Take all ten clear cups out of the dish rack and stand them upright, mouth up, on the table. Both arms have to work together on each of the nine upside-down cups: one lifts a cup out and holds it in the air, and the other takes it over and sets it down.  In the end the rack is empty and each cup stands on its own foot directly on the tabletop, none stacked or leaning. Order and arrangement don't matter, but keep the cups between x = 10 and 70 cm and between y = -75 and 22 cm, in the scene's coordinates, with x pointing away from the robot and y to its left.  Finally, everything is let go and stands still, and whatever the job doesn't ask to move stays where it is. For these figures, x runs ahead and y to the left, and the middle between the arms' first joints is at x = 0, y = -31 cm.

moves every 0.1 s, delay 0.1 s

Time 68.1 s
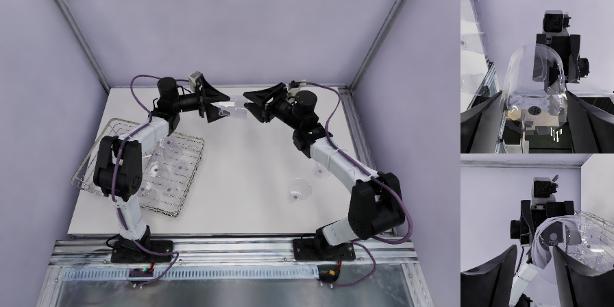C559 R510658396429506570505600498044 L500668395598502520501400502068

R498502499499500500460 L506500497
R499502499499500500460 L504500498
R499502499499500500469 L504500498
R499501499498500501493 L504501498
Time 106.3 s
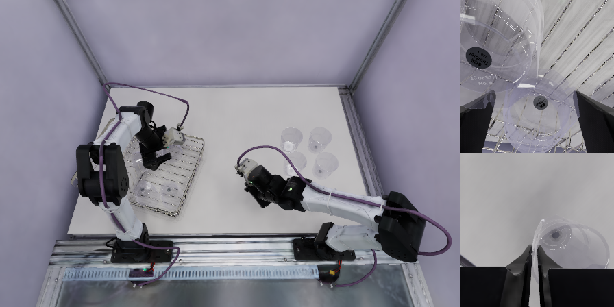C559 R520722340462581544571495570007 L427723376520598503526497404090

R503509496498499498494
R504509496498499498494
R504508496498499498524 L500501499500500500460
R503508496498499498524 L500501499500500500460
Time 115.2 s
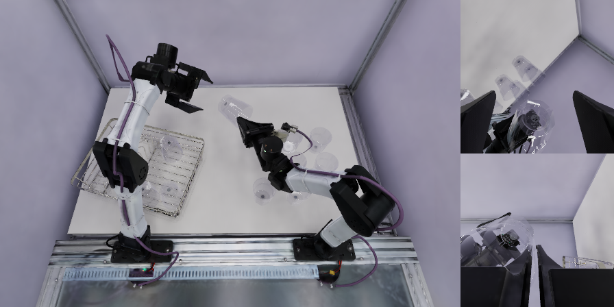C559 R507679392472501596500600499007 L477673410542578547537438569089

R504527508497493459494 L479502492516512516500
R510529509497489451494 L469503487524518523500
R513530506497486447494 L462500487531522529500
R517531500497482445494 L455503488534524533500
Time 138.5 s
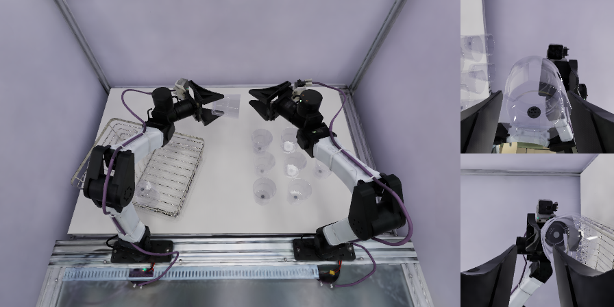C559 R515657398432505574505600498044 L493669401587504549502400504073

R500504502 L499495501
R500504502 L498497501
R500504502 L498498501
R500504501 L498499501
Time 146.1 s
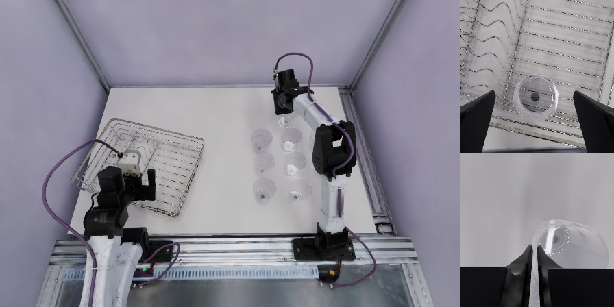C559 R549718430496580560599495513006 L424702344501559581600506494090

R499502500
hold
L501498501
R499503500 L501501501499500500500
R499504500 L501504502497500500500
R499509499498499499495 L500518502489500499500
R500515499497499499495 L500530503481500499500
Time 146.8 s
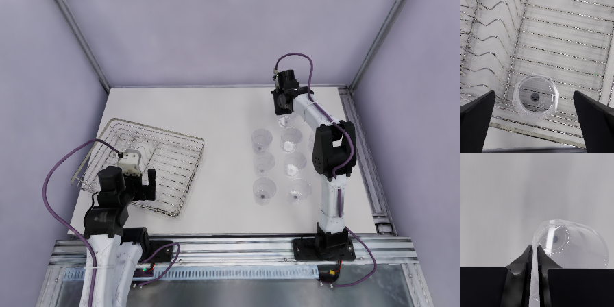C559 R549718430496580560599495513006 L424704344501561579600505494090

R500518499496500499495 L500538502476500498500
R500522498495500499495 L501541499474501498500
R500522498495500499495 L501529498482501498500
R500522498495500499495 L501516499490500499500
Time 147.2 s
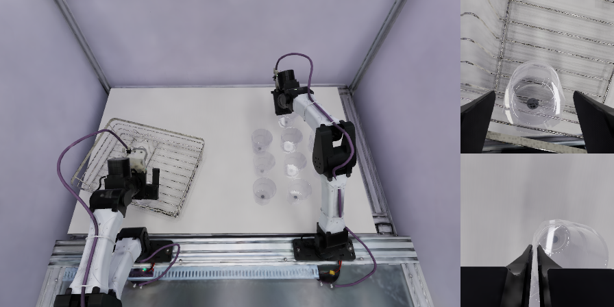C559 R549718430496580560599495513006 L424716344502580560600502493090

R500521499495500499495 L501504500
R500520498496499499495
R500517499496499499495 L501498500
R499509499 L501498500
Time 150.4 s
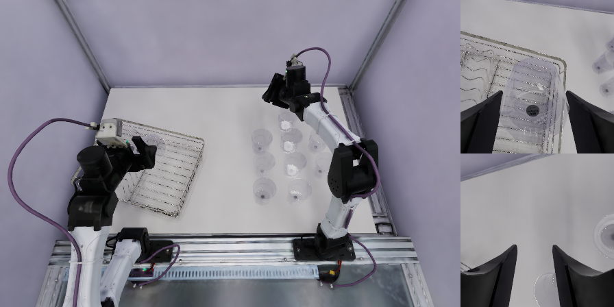C559 R532686423467551579585553501043 L439663362524525594592465486072

R472453478505503540500 L578426559505528440490
R473451476504501540500 L578428550502531441490
R475451473503500540500 L576435538498533444490
R477450472502498540500 L573439529495535447490
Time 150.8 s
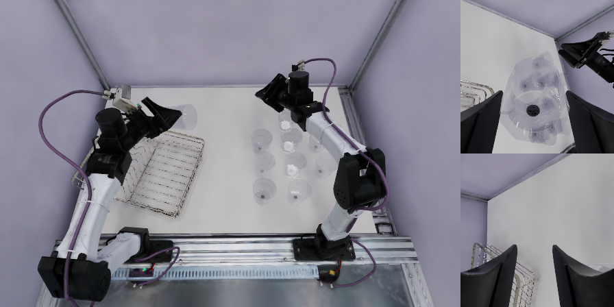C559 R524678417455538581563578499043 L461656383554514583556420478072

R479452469501497539500 L568454523491534453490
R480453466500495538500 L564470520488534459490
R483455464499494536500 L557498521485529470490
R485456462499493535500 L551519523484524479490
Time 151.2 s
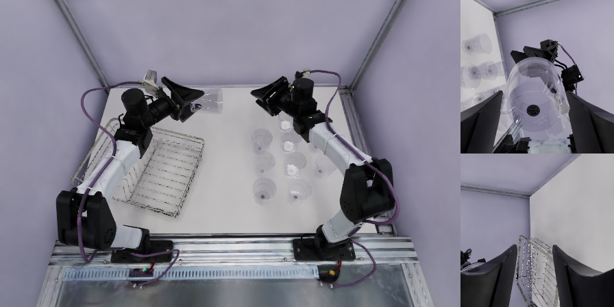C559 R518670409443524578535594497043 L480656395577503564513401489072

R489460467499493530500 L539525519488517487490
R492466471499494525500 L530524515492512493490
R495473480500496518500 L518506506500507495490
R498481485501497513500 L511490502505505496490
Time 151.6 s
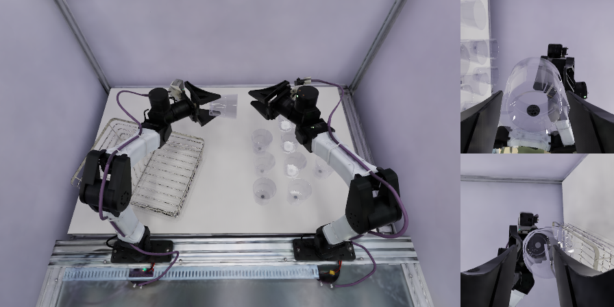C559 R516663402435513575514599495043 L490672401584509553505401509072

R500486489502498508500 L507480498509503496490
R501489491502499506500 L505477498510503496490
R502490492502499504500 L505480498509503497490
R502491493502500504500 L504482498508503497490
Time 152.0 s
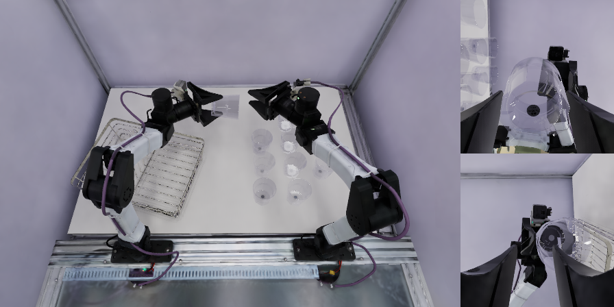C559 R515661401433510574508600494043 L491672402585508553503400509072

R502492493502500503500 L504483498508503498490
R502492494502500503500 L504484497507503498490
R501494496 L504486498507502498490
R501497498 L503490498505502499490
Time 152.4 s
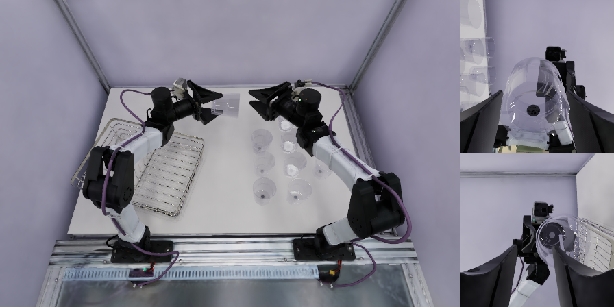C559 R515658399433506574505600496043 L492669402586504551502400505072

L502495499
R500503501
R500502501
R500502501 L499503501
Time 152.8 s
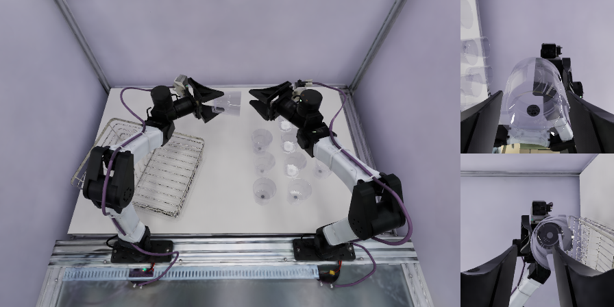C559 R515658399433506574505600497043 L492667401587502550501400502072

R500502501 L499503501
R500502501 L499503501
R500502501 L499503501
R500502501 L499503501
L499502500
L499502500
L499502500
L499502500
R498502500 L502502499
R497502499 L504502497
R491502496500498499500 L512501492500503500490
R485503492499496499500 L520501486500505500490
R483503491499495499500 L524501483500506500490
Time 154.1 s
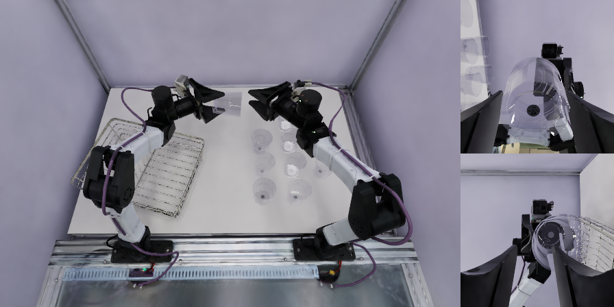C559 R513658398431506573505600497043 L495667400588502548502400502072

R484504491499496499500 L523501483500506500490
R490503495 L514501489500504500490
R494503498 L507501494
R498504500499500499460 L502501498
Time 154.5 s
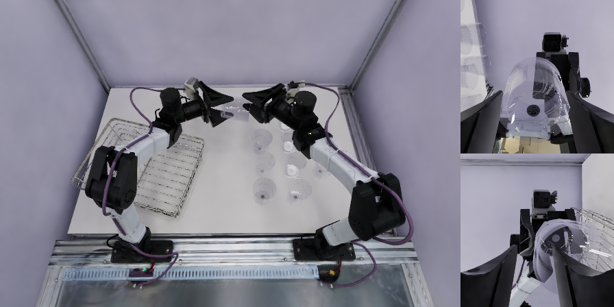C559 R509658395429506570505600497043 L500667396590502543502400502072

R499504501499500499460
R499504501499500499469
R499501501500500500494 L501502499
R499501501500500500495 L501502499
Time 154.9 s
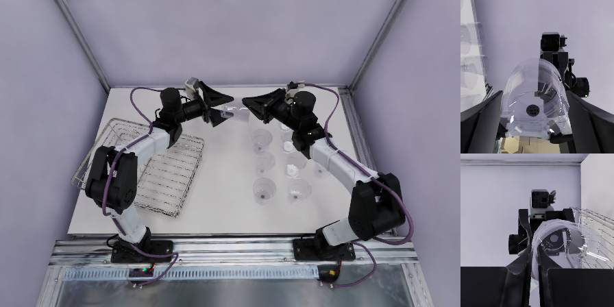C559 R510659395429506570505600496007 L500667396590502543501400502071

R499501501500500500495 L501502499
L501502499
L501502499
L501502499
L501502499
L500502499500500500520
L500502499500500500520
R507501505500502500495 L491502505499497500519
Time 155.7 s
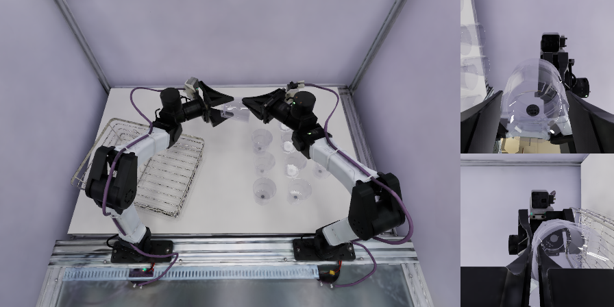C559 R509659395429507570505600496007 L501667396590502544501400502079

R515497509501504500495 L482502512499495500500
R527494515502507500495 L468502521499491500500
R535494520502510499495 L458502527499489500500
R530499525503510494495 L457502527501488502500
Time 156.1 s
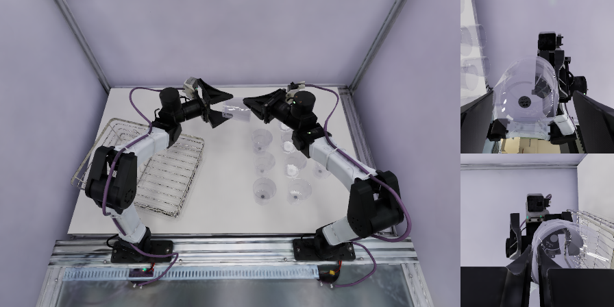C559 R513661399432508573506600494007 L497667399588502547501400502089

R519504527504508488495 L463501522502489504500
R505514534505505477495 L468499517507488511500
R500520541507505469495 L467497516510486518500
R499528544508503460495 L456492514515483528500
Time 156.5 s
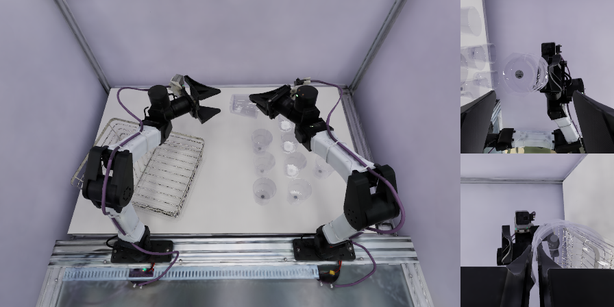C559 R516666408437518576521598495006 L488670404583507555509400500089

R499538542507501454495 L444484514520480535500
R501545536506497450495 L435482507521481542500
R505548531505495447495 L430488500519483547500
R511550524504491446495 L427499488514486551500
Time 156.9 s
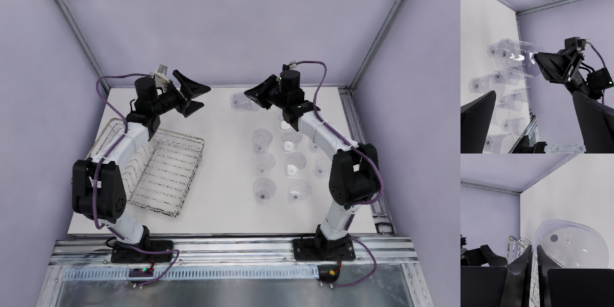C559 R512680421447538576560580501006 L474664406568519570542411484089

R514549520503489445495 L424507479510488553500
R517548514501485444495 L422511465505492556500
R520548510500482443495 L420509455502495557500
R522549504497480446495 L422505444499500557500
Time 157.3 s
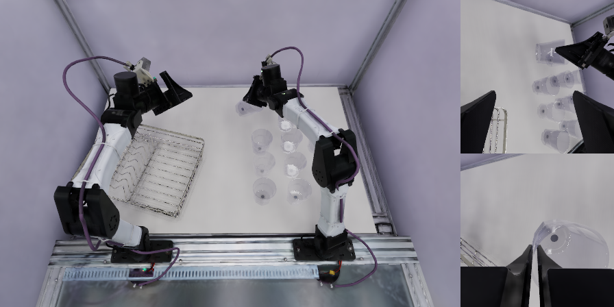C559 R512696428462560570590542513006 L454665399546540579580444481089

R525551500495479449495 L423504435496503556500
R525548497493482459495 L434506436493504548500
R524543495492486468495 L445507441491505541500
R520527495494492479495 L462508457492504528500
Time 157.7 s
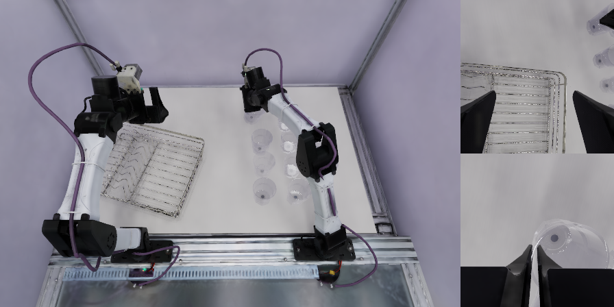C559 R515715428477577559595505531006 L436664383526558577597486478089

R516512497497496487495 L474506472493502518500
R511497500500499492495 L482503484495500510500
R507489502502500496495 L487499491497499505500
R506487503502500497495 L490495494499498503500
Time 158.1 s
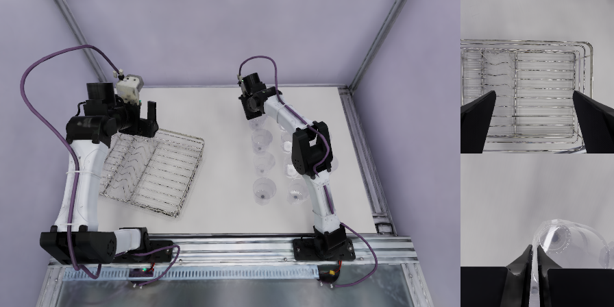C559 R518721427481582554594498535006 L432667377521565573597499474089

R506489502502501497495 L491494496
R506490502501501497495 L492495497
R506490502 L493494498
R505491502 L494494498
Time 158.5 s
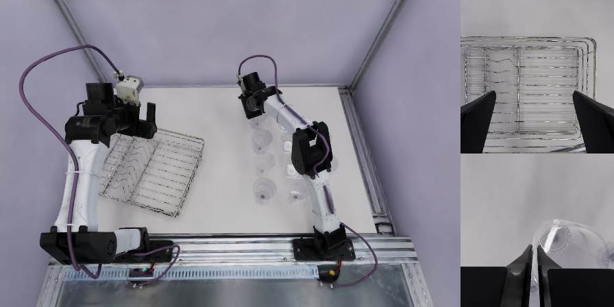C559 R518719427482582555594497535006 L430666376519566572597500474089

R505495501 L496496499
R504499499 L498499499
R503500499
hold
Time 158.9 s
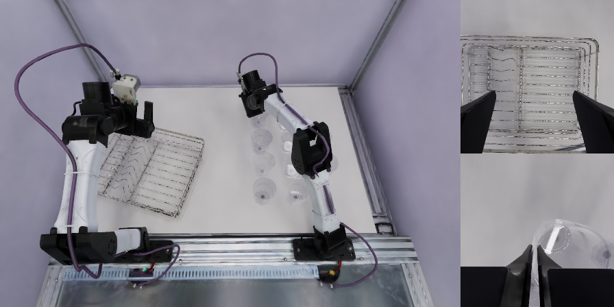C559 R519718427484582555594495535006 L429665376518566573597501476089

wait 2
R500501500
R500504500
R500511500499500500495
R499518499497500499495
R499520499497500499495
R500522499497500499495
R500516499
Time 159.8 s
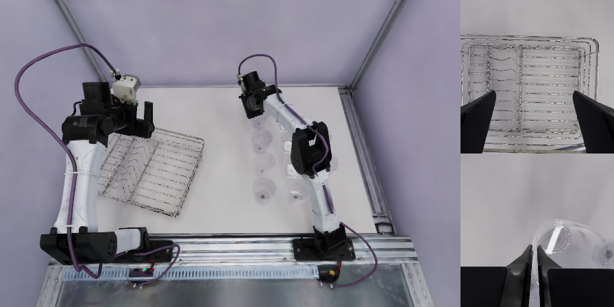C559 R519720427485583554594495535006 L429665376518566573597501476089

R500510500
R499508500
R499508500
R499508500499500500525
R499507500499500500525
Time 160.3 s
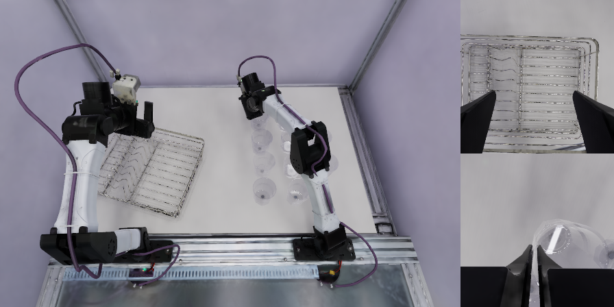C559 R519722427485583553594495535008 L429665376518566573597501476089

R499497501501500501522
R499486501503500502500
R499463501507500504500
R500441500511500506500
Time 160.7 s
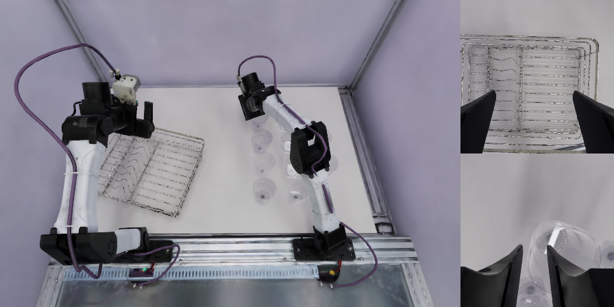C559 R519721428485583554594495535030 L429665376518566573597501476089

R502422497514500507500
R504408495516500508500
R514410487514500508500
R525423479510501506500
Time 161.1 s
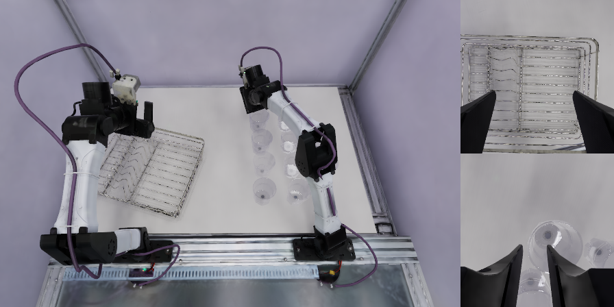C559 R519705427481576562594496534030 L429665376518566573597501476089

R540435464505501504540
R551440454503502503540
R555444442501501503540
R554444434501501504522
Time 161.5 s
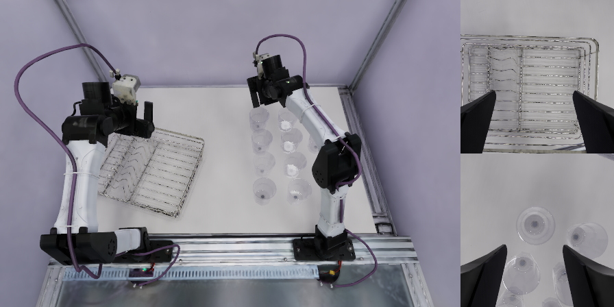C559 R533684417481570569595496530072 L429665376518566573597501476089

R550451428501500504517
R547461424500499504507
R543475422498499503500
R539483421498499503500
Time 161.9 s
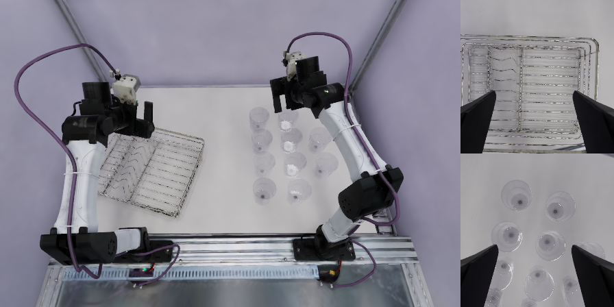C559 R549667398482565574596497526089 L429665376518566573597501476089

R531493427497499502500
R525499433497498502500
R515503450496498502500
R508507465496498502500
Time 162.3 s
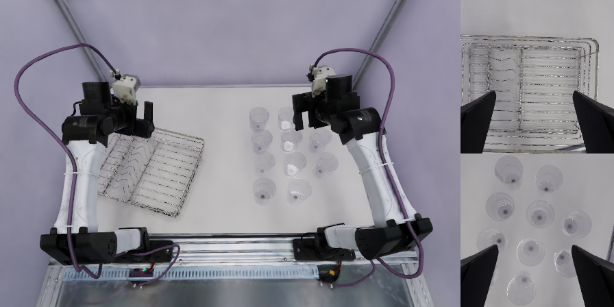C559 R559663380482563576597498524089 L429665376518566573597501476089

R502509480495497502500
R499511488495497501500
R499509491495498501500
R498507492496498501500
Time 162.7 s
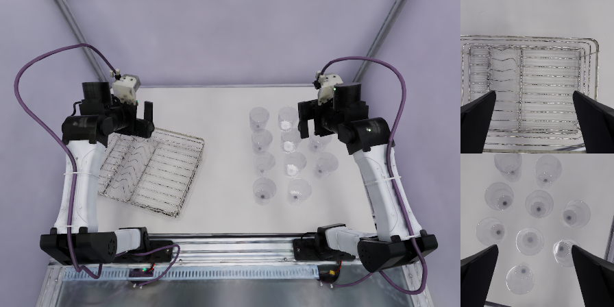C559 R561663375482564575597498525089 L429665376518566573597501476089

R497506492496498502500
R497506493497498502500
R498505494497498502500
R499503495
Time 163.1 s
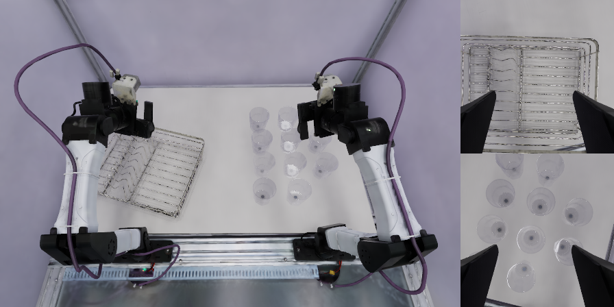C559 R560665374481566573597500526089 L429665376518566573597501476089

R500500497
R500498498
R500498500
hold
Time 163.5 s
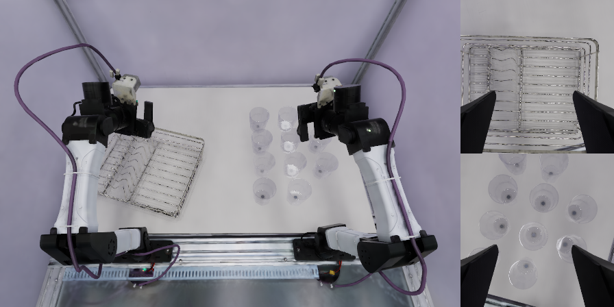C559 R560665373479566572596501527089 L429665376518566573597501476089

hold
hold
hold
hold
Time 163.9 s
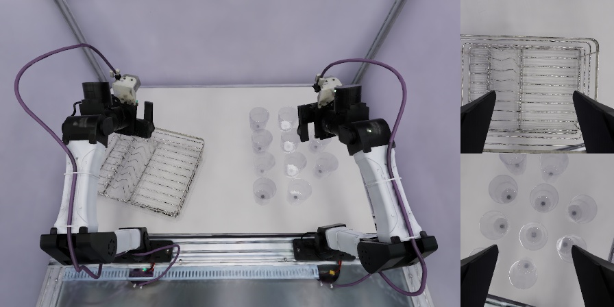C559 R560665373479566572596501527089 L429665376518566573597501476089

hold
hold
hold
hold
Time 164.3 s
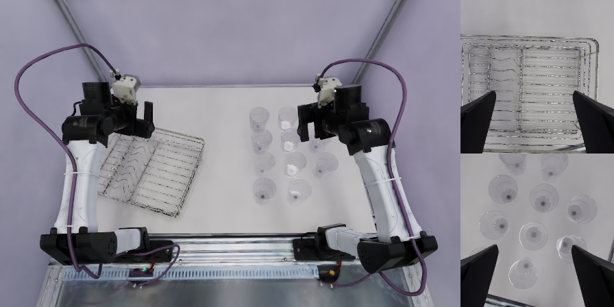C559 R560665373479566572596501527089 L429665376518566573597501476089

hold
hold
hold
hold
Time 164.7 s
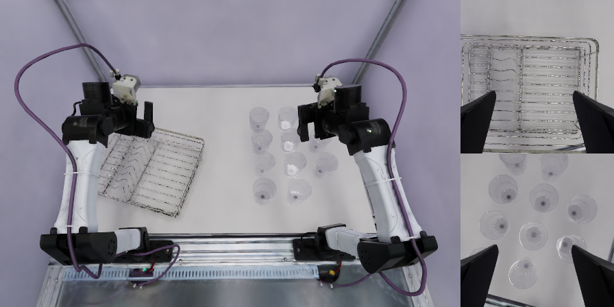C559 R560665373479566572596501527089 L429665376518566573597501476089

done
